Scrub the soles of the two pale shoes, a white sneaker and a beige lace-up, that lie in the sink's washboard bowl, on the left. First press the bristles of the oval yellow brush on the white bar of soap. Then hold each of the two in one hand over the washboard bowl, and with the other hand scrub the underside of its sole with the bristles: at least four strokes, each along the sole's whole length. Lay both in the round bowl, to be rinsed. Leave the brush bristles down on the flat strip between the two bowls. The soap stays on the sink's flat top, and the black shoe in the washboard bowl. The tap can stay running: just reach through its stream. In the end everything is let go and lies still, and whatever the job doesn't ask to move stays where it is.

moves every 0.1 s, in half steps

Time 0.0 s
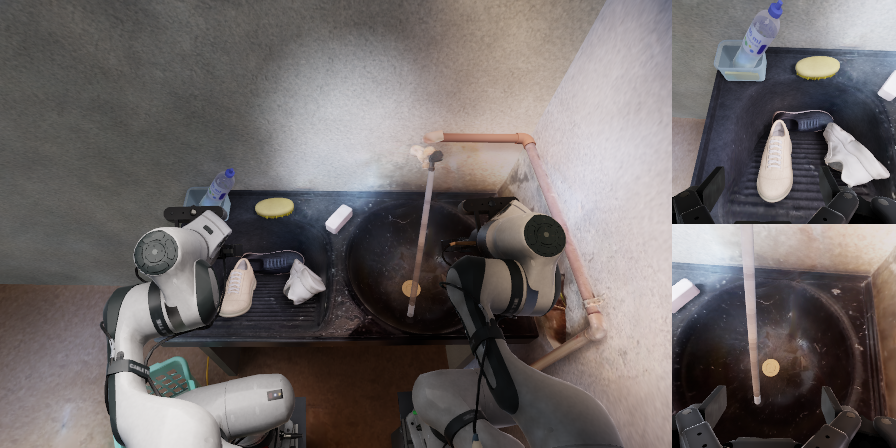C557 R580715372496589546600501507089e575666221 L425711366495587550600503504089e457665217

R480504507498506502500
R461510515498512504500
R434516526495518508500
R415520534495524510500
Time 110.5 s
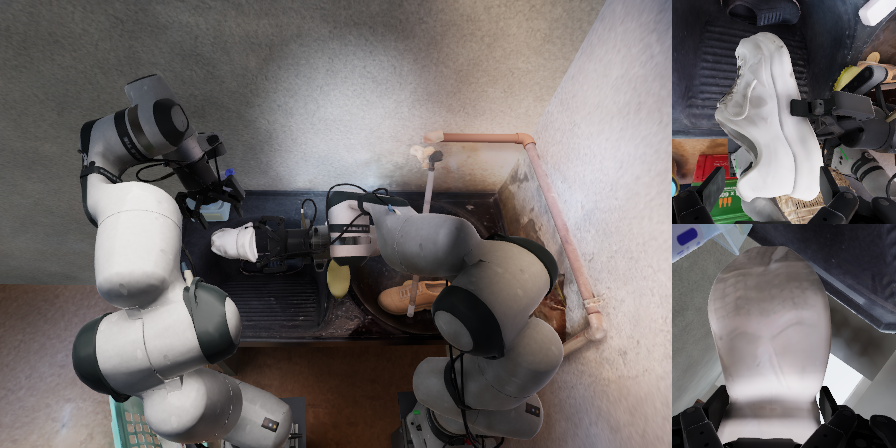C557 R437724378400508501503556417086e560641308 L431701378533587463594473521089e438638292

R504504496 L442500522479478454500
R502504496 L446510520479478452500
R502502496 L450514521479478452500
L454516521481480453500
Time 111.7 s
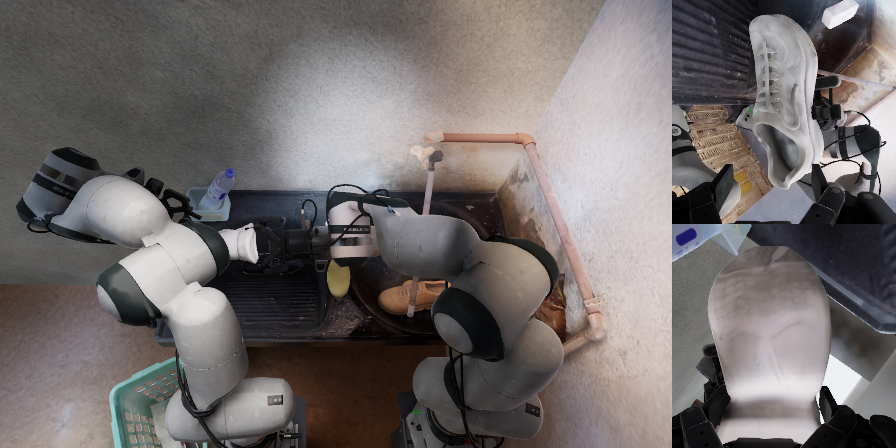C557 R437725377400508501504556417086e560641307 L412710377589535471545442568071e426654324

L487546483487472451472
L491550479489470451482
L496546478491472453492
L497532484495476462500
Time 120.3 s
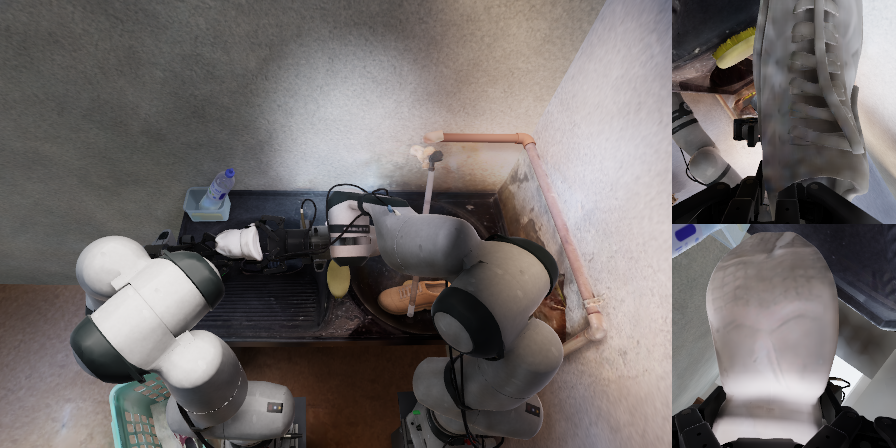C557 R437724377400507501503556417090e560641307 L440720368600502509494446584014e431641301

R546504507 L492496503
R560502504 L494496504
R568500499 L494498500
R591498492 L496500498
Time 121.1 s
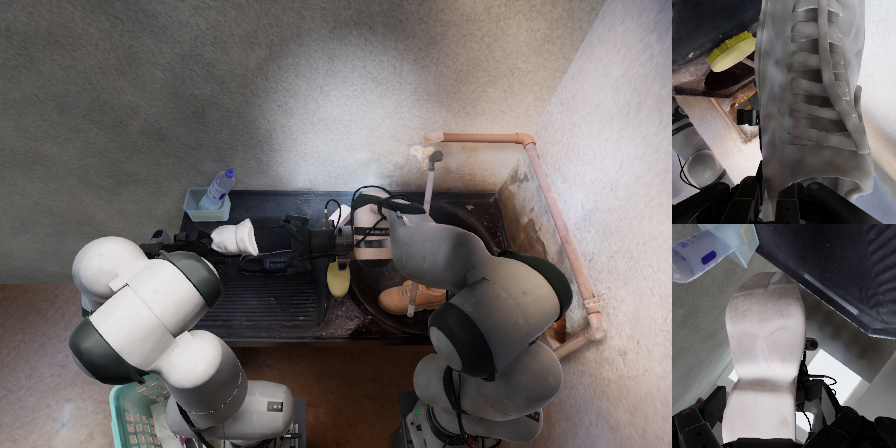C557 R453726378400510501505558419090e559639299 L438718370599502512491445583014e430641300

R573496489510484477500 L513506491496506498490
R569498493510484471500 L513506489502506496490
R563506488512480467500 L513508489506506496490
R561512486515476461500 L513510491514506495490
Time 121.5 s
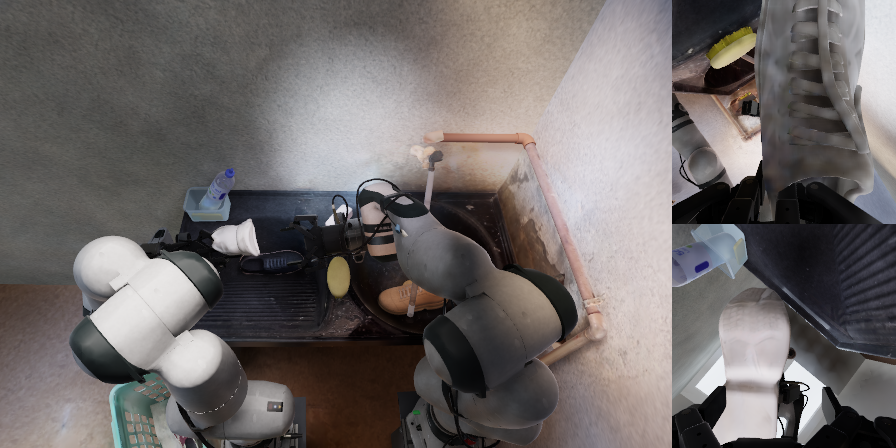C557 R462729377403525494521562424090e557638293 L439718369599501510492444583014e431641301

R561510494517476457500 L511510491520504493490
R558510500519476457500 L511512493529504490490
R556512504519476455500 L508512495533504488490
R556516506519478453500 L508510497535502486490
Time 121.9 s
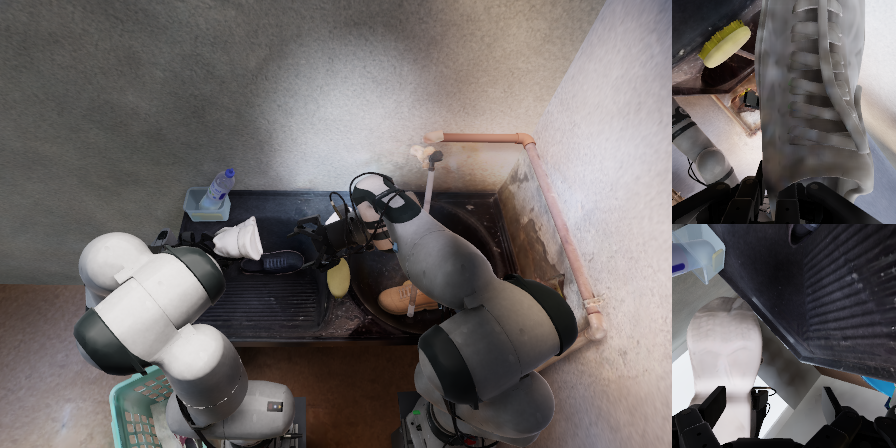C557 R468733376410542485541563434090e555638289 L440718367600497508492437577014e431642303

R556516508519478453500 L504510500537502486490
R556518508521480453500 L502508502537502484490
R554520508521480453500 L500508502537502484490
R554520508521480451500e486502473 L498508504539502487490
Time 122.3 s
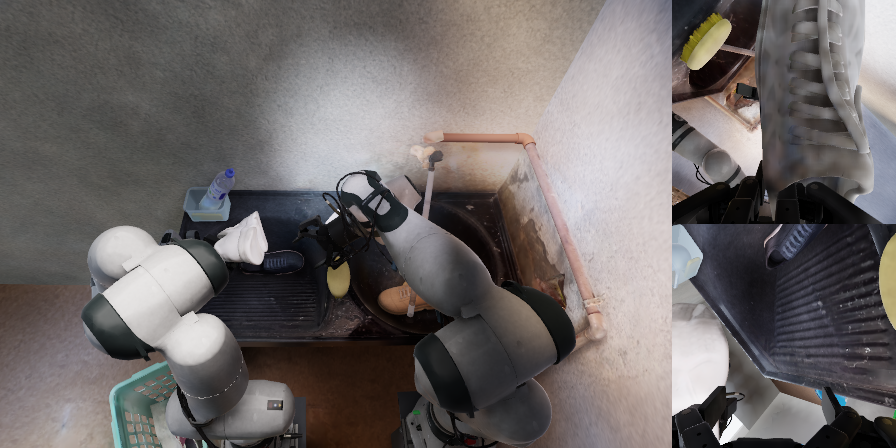C557 R476738375426564480563558449090e553638286 L443718366599488504488424564014e430644310

R556520508521480451500e486504473 L498508504539502487490
R556520508521480451500 L496506504539502487490
R554518508521480453500 L496506504539502485490
R554520508521480453500 L496506504537500484490
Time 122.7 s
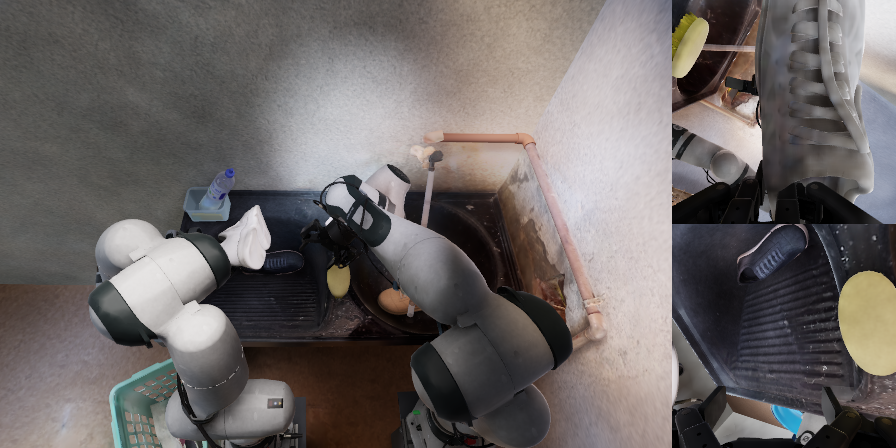C557 R483743375444580480581547465090e552639284 L444718366598482500484415550014e430647315

R554518508523480453500 L496508504537500484490
R558518508523482451500 L498508504537502484490
R559518510523482451500 L498508504539502485490
R563518512523482451500 L498508504537502484490
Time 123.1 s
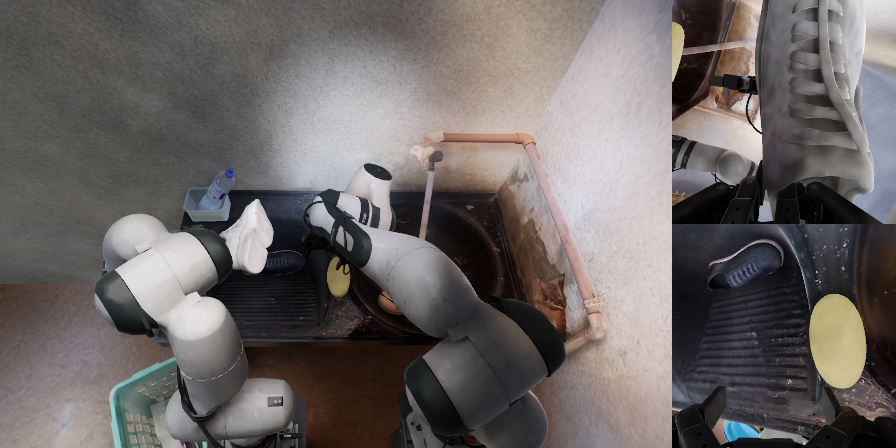C557 R488748374465592484593532481090e549640280 L445718365597476495479409535014e429650319

R561516514523484453500 L496508502533502486490
R551510513519490463500 L494508500525502490490
R549508513516492467500 L492508499521502491490
R549506513516494471500 L490508497517502493490
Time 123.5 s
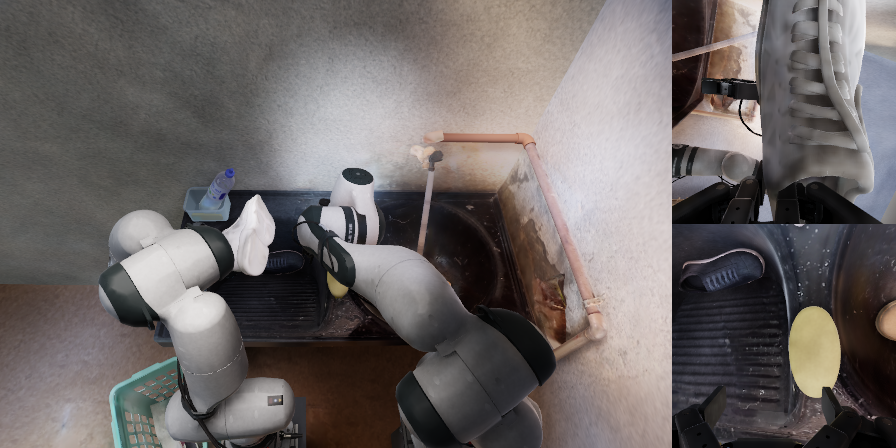C557 R492750374481598490598519492090e546641277 L445718366596473492475406524014e429652323

R549508513514494473500 L490506497515502493490
R549508513514496473500 L490508495512502495490
R543504513511498479500 L490508495510502495490
R541504513511498479500 L492508493508502495490
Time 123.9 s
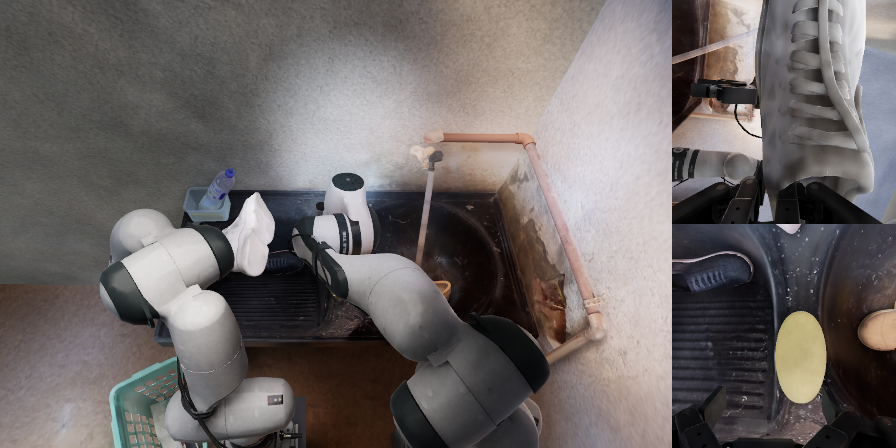C557 R495752374488599493599511497090e544642274 L445718366595472491474406520014e428652323

R541504513512498477500 L492508493510502495490
R541504513512498477500 L492508493510504495490
R537502513509500481500 L492508493508504497490
R533498514507502484500 L495508492504504498490
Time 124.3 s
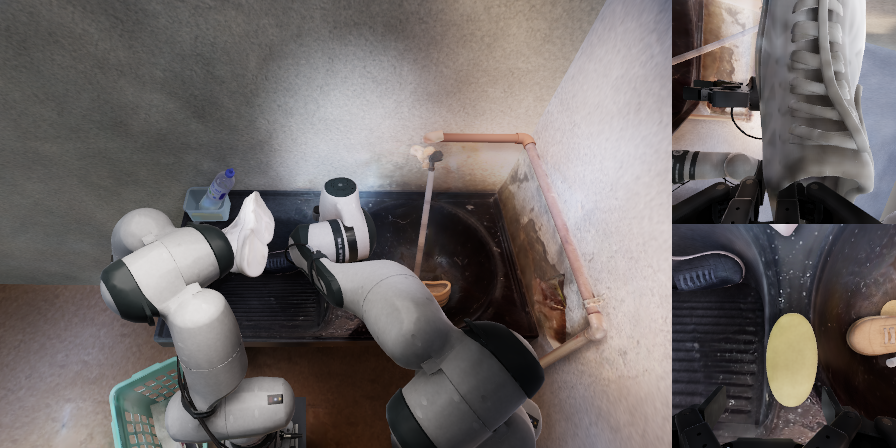C557 R497753374496600497600505501090e542643272 L445719366595470490472405517014e428653325

R531496516507504488500 L495508492
R527494516505506490500 L495506492
R527494514505506492500 L495506492
R525494514505506492500 L494504494
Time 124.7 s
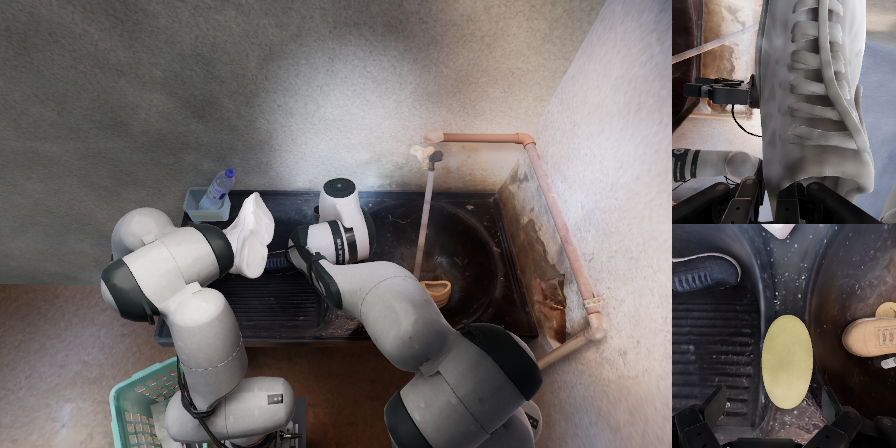C557 R499753375497600498600503501090e541643272 L445719365595470489472405516014e428654325

R521494511503504492500 L496504496
R514496507502502494500
R506496502
hold
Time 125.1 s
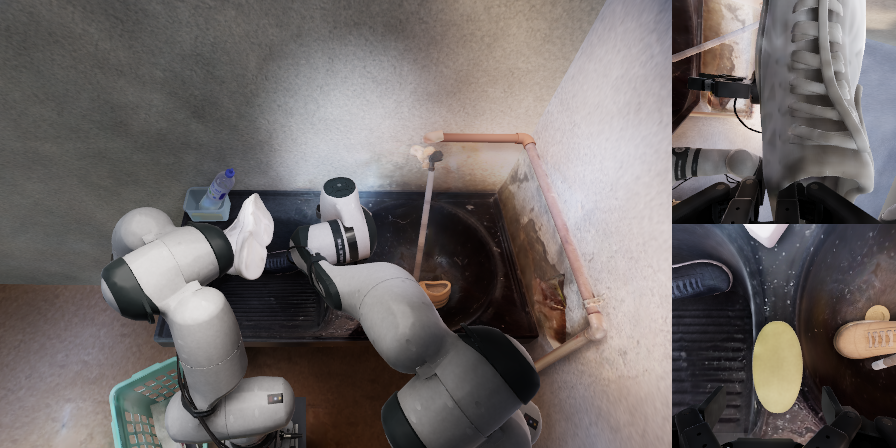C557 R501753376500600500600500499090e540643271 L444720365595470488472405516014e427654326

hold
hold
hold
hold
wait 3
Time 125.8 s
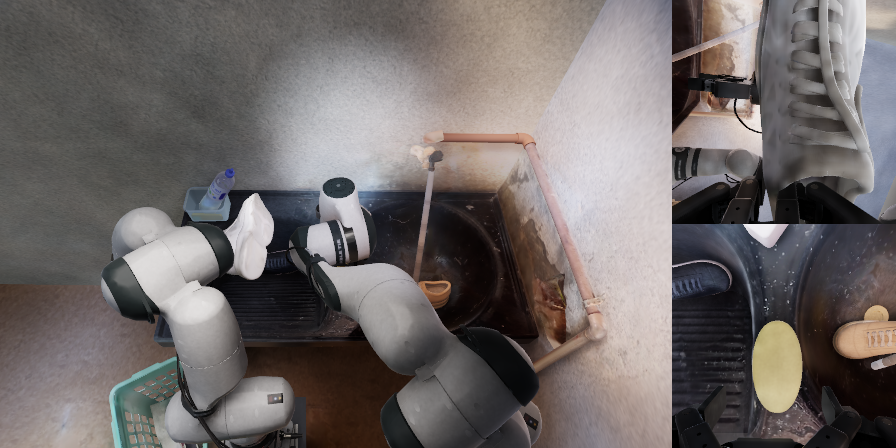C557 R501753376501600500600499499090e540644271 L444720365595470488472405516014e427654326

hold
hold
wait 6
R500518498
R500532498
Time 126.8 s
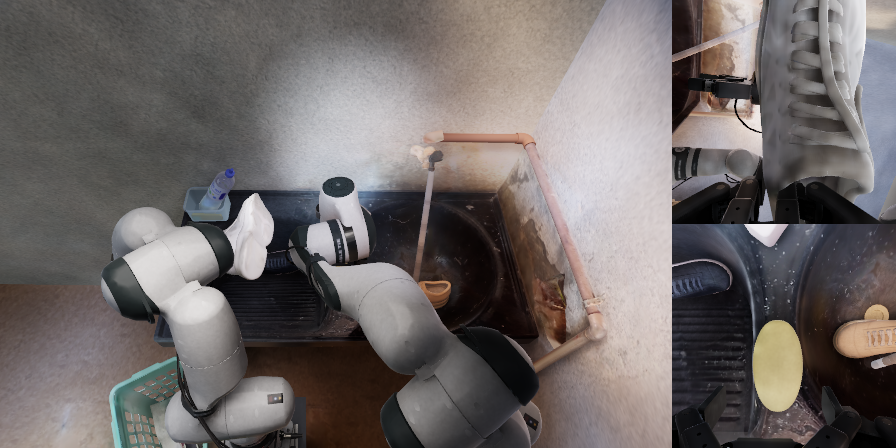C557 R501753376501600499600499499090e540643272 L444720365595470488472405516014e427654326

R500560498
R500584500
R502592502
R500590502
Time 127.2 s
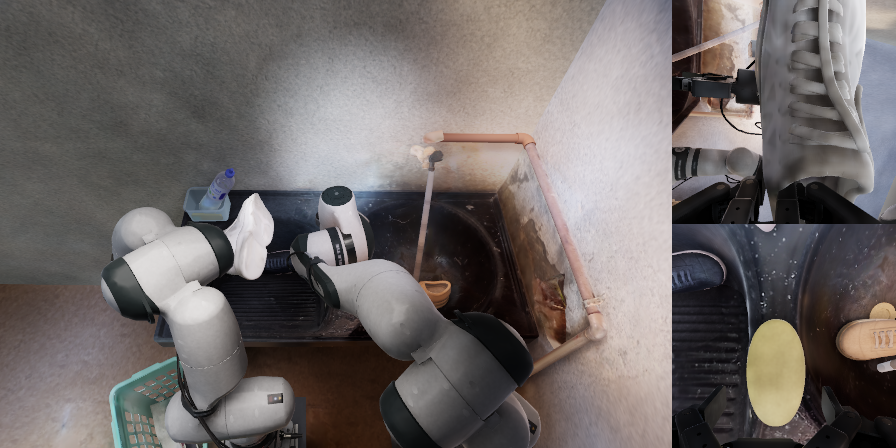C557 R501762375502600498600498500090e540643276 L444720365595470488472405516014e427654326

R500572502
R498558504
R498544504
R498536502
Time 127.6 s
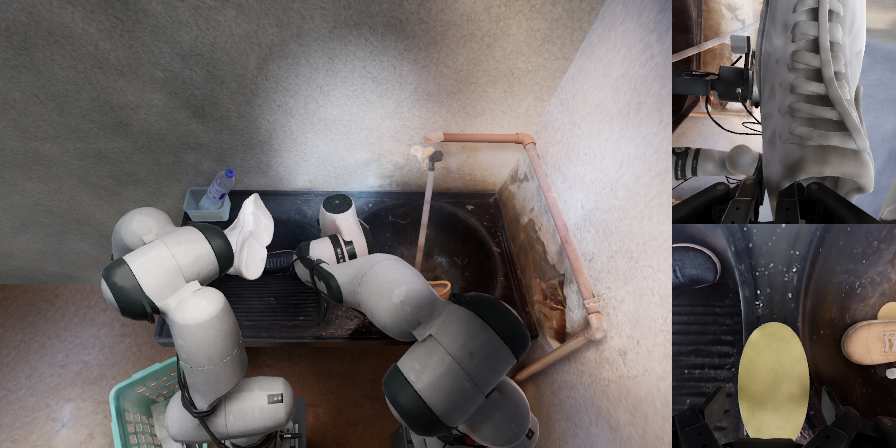C557 R501770376501600497600499500090e541642283 L444720365595470488472405516014e427654326

R498526502
R500520500
R502516502
R502514502
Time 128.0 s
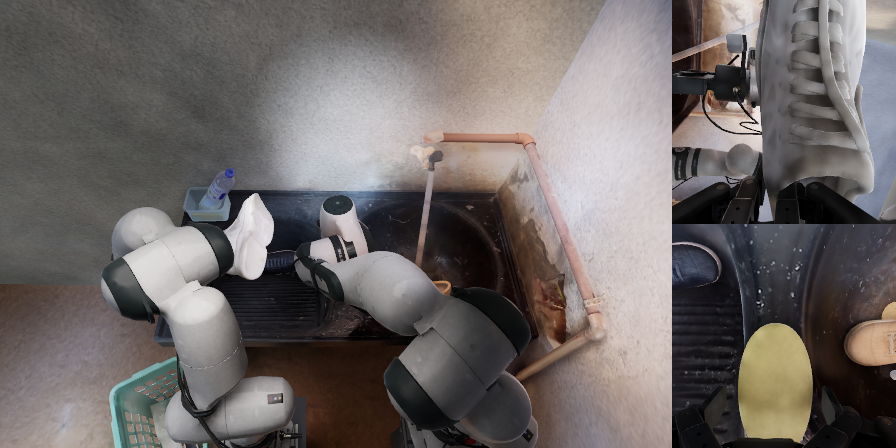C557 R501771376500600497600500500090e542642284 L444720365595470488472405516014e427654326

R502514502
R502512500
R504512498504502500460
R504508498502502500460
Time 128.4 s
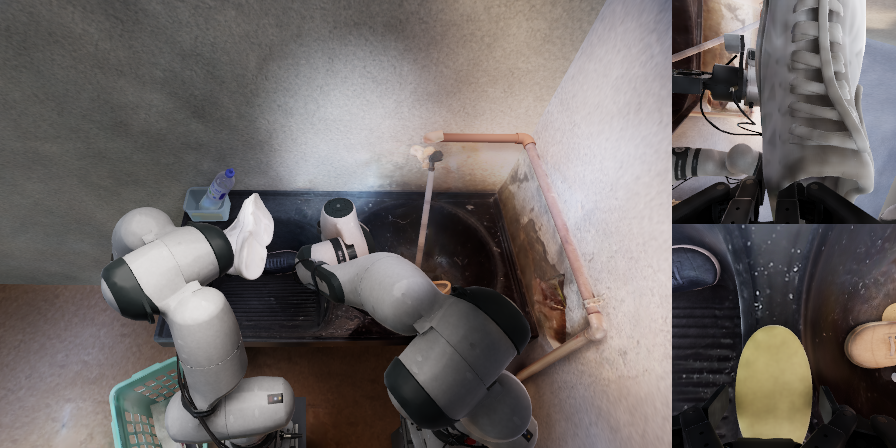C557 R501772376500600499600500499081e542642285 L444719365595470488472405516014e427654326

R500504498502502500460
R498500498500500500460
R498500498500500500460e508498505
R500500496500500500460
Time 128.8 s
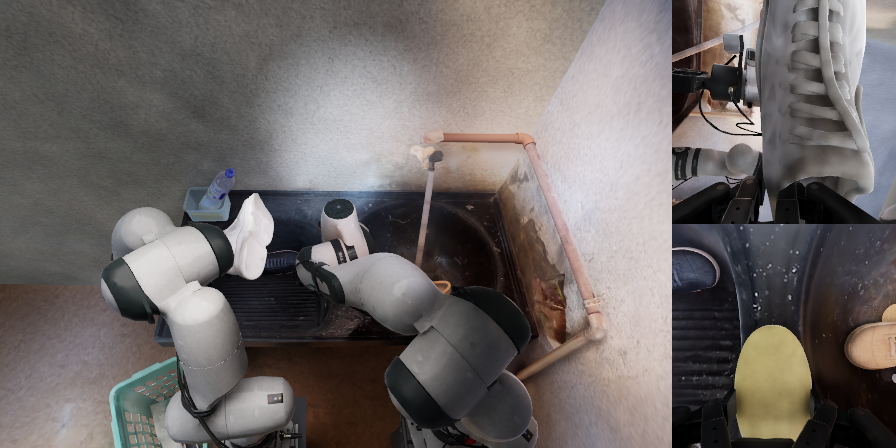C557 R501773376500600500600500499065e542642285 L444719365595470488472405516014e427654326

R500500496500500500460
R500500496498500502460
hold
hold
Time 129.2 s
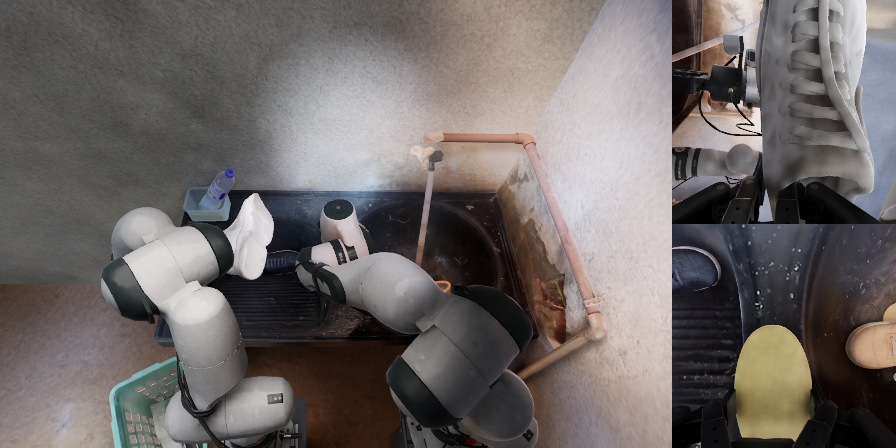C557 R500773376500600499600500499065e543642285 L444719365595470488472405516014e427654326

hold
hold
R502482500500500504490
R502462500501500510490
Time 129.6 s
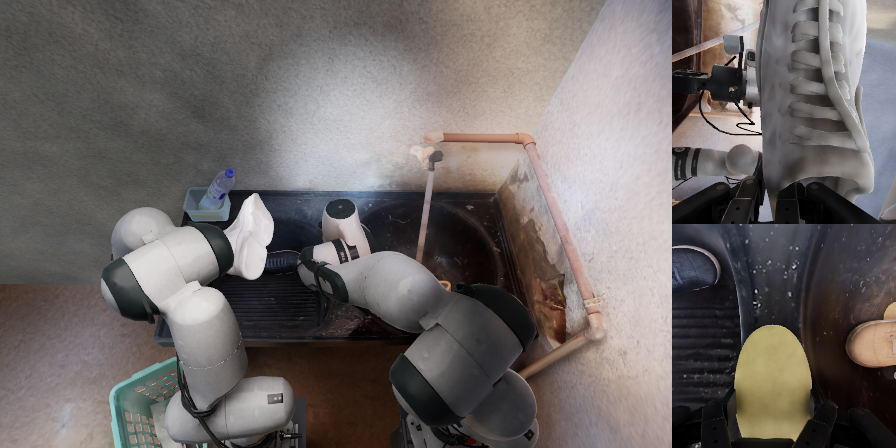C557 R501772376499600499600501498065e544641285 L444719365595470488472405516014e427654326

R498424502501502522490
R492392501500502532490
R484370497501502540490
R475360490505502546490
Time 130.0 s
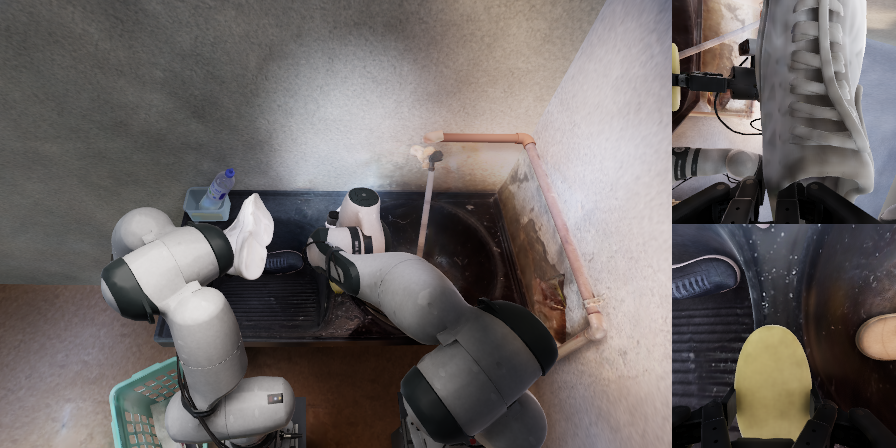C557 R501761376482598496598517494065e548640278 L444719365595470488472405516014e427654326

R465364480507502549490
R460372471507502551490
R456384465507502551490
R454390463508502553490
